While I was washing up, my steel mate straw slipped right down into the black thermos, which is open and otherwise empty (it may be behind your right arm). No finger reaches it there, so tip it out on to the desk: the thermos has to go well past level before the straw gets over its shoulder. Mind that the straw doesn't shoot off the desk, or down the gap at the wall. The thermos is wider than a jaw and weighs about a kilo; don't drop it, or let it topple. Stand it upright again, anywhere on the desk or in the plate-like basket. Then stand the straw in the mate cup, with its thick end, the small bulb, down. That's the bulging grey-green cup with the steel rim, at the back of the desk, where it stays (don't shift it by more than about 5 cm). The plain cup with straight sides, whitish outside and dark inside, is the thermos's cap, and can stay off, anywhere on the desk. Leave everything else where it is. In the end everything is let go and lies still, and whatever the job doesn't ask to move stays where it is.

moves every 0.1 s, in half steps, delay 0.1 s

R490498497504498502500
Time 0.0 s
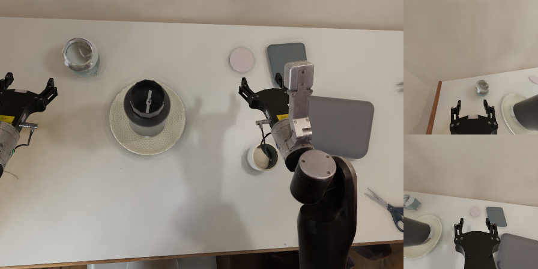C579 R562674305489558580599497516070e588665181 L443675300508561579599501489069e417661177

R479496495505494504500
R458494486511488505500
R443488483516482508500
R433490472517480510500e532480459
R436490470519480509500e530478460
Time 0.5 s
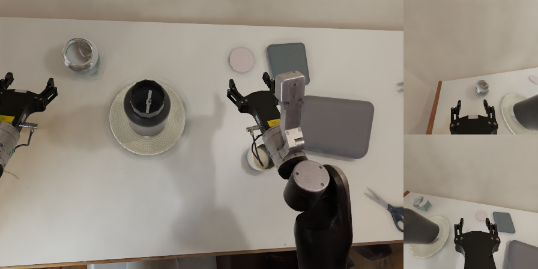C579 R553671303478548585597501525070e591664176 L443675300508561579599501489069e417661177

R444496471515482507500
R446494470513484508500
R441486467516482508500
R445490466513482508500
R448492463513482508500
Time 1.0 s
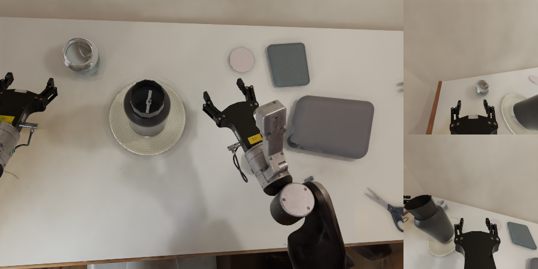C579 R538667296461532586592503540070e595660167 L443675300508561579599501489069e417661177

R443486460516482508500
R448490459515484507500
R450488455514484509500
R449486451514482509500
R452488451513482508500
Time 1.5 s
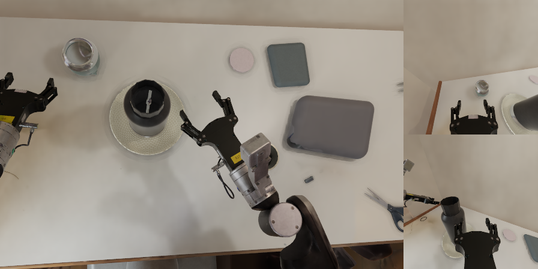C579 R525662287447516583584503554070e597656162 L443675300508561579599501489069e417661177

R470496470508490504500
R477498475507492502500
R478494474507492502500
R477496472505492504500
R481494477505494504500
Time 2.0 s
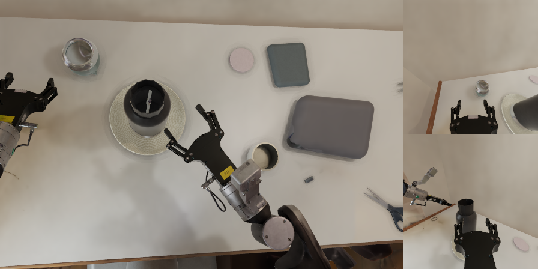C579 R518659280439507579579501561070e599654159 L443675300508561579599501489069e417661177

R484496482504494502500
R488498487504494502500
R491498487
R491502487503496500500
R489498485
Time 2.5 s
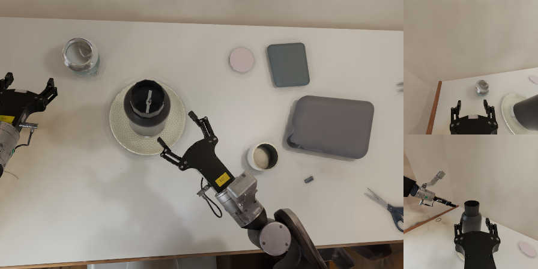C579 R514657275435502576576500565070e599653157 L443675300508561579599501489069e417661177

R491500487503496500500
R493498490
R496502495
R498502497
hold
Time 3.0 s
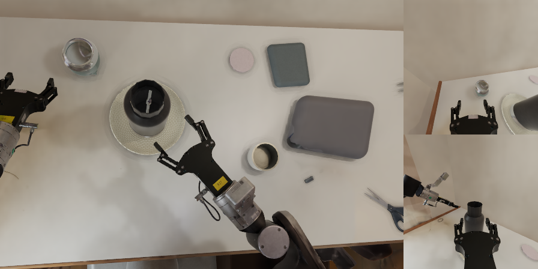C579 R513657274434500575575500566070e599654157 L443675300508561579599501489069e417661177

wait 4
R492502513
R482504526
R470504547
R465502553
R477496539
R479494533
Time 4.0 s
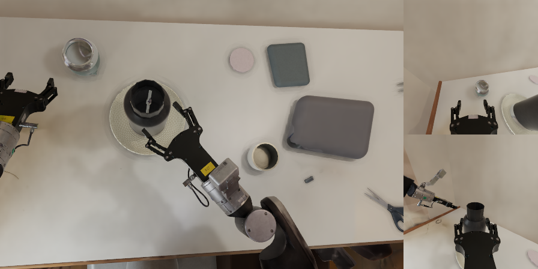C579 R507659281434501575575500566070e594659164 L443675300508561579599501489069e417661177

R478498531
R482496526
R484496522
R485498521
R486496518
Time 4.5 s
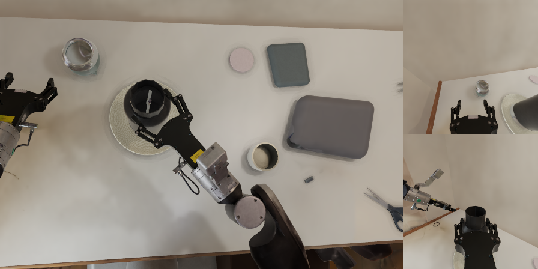C579 R502659287434501575575500566070e590663170 L443675300508561579599501489069e417661177

R489496515
R491498514
R492498513
R491498514
R491498514
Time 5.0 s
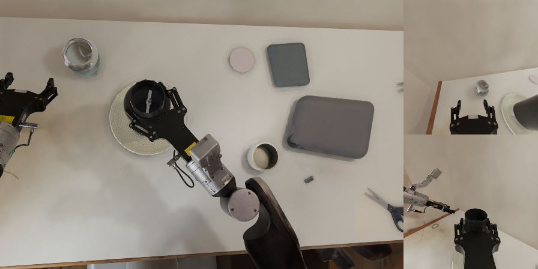C579 R500659290434500575575500566070e587665174 L443675300508561579599501489069e417661177

R494498509501502502460
R498498504501502502460
R498498501498500501460
R498498501498500501460
R498498501501500502460
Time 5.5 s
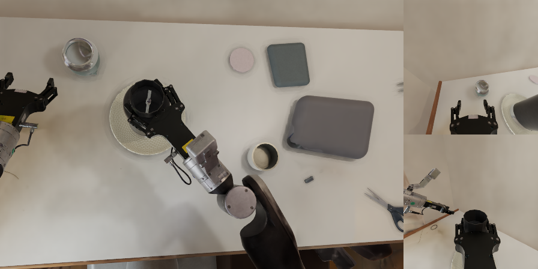C579 R499658291434500575575500566063e586665175 L443675300508561579599501489069e417661177

hold
hold
hold
hold
R500492500
R500486500
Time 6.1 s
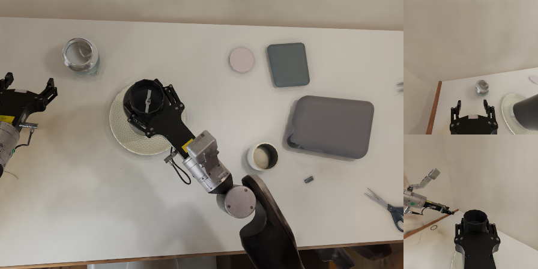C579 R499658291434500576576500566063e586665175 L443675300508561579599501489069e417661177

R504470499502500499490
R509454499505500496490
R525438497514502492490
R538426494522504486490
R553440491526506478490
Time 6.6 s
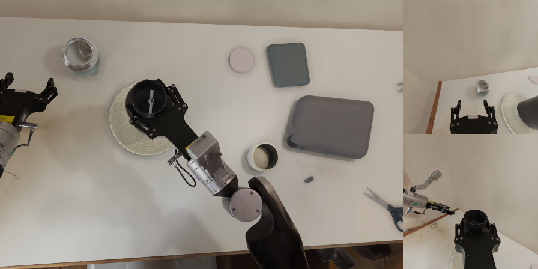C579 R501653290434502575575494566063e589664175 L443675300508561579599501489069e417661177

R558454487528506474490
R559468486529506472490
R555476484530506470490
R551492485530504470490
R548500487529504472490
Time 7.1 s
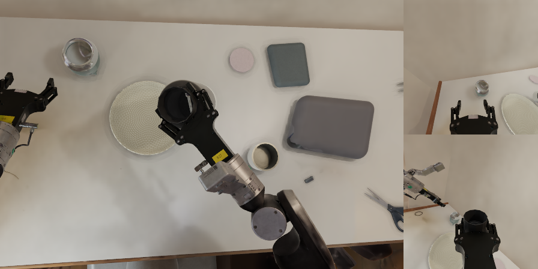C579 R514649287438502579572462558063e602657171 L443675300508561579599501489069e417661177

R546510489528504470490
R546518489526504468490
R545524490526504468490
R545526490529504469490
R542534489529502469490
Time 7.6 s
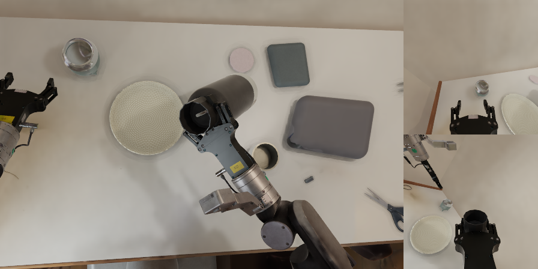C579 R525656284441502581559432544063e611648166 L443675300508561579599501489069e417661177

R540540490526502468490
R541544492525504469490
R540544490526504468490
R537548490525502467490
R536548491525502469490
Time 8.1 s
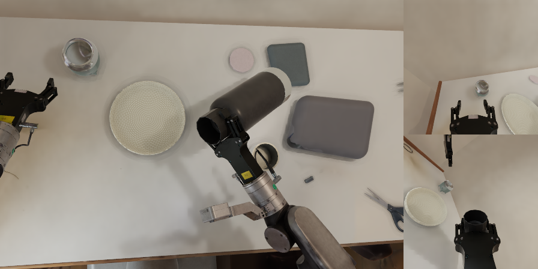C579 R536670281444502583536410526063e615643164 L443675300508561579599501489069e417661177

R522524496517502483490
R519518496515502484490
R522516496519502479490
R524518499517502480490
R520510497517500480490
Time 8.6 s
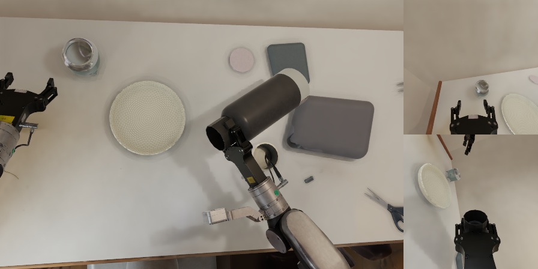C579 R542681279446502584517402513063e615642163 L443675300508561579599501489069e417661177

R522500499519500481490
R520496500517502483490
R516496501512502486490
R513490501515500484490
R516486501519500481490
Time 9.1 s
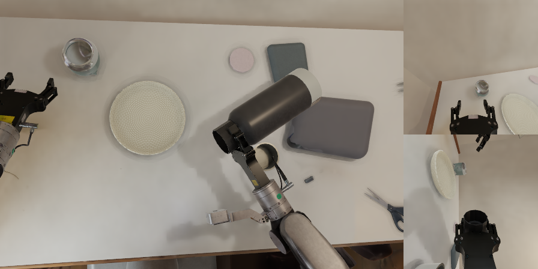C579 R546685278447503585501400504063e616641163 L443675300508561579599501489069e417661177

R516484501520500480490
R511484502515500487490
R510482503517500480490
R510482503523500471490
R505480504528500467490
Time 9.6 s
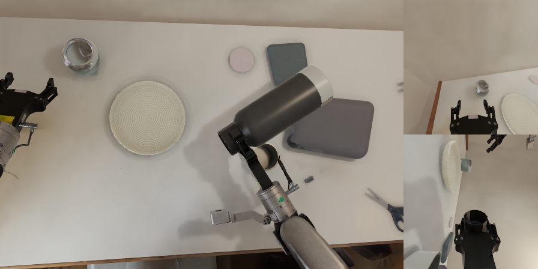C579 R549685277448503585483402493063e617639164 L443675300508561579599501489069e417661177

R500480503526498468490
R498482504525498467490
R500480507527500466490
R498478507528498467490
R498478507526498468490
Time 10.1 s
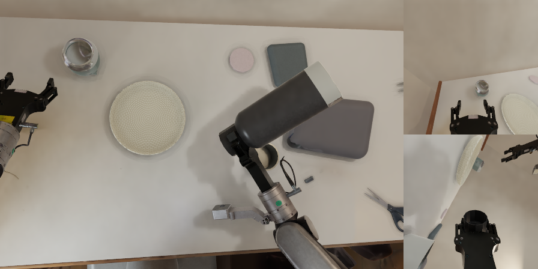C579 R549686277448503586455414475063e618638165 L443675300508561579599501489069e417661177

R500480507525498469490
R500480507523498473490
R498480507517498483490
R499480506513500488490
R499480506511500495490
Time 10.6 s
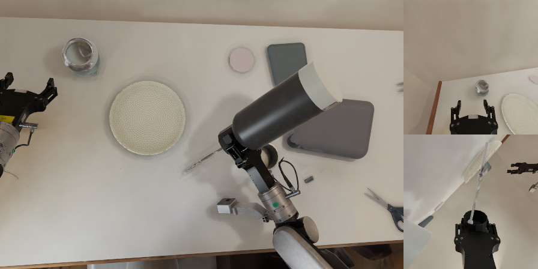C579 R549686277448503585438431464063e619638166 L443675300508561579599501489069e417661177

R496478505507498500490
R496480505506498501490
R498480507507498500490
R498480507507498500490
R499482506
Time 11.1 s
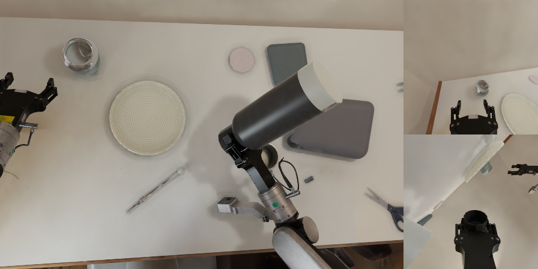C579 R549685277448502585437432463063e619637166 L443675300508561579599501489069e417661177

R501490504
R501494502
hold
hold
hold
